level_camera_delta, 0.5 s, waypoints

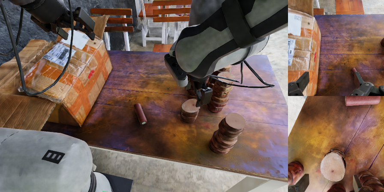R 128 469 381, -1 100 0, -28 -1 96, 83. L -219 232 449, 12 88 45, 98 -2 -22, 88. Camera 617, -8 76 65, 99 11 0

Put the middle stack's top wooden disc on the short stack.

R557417520498482497499
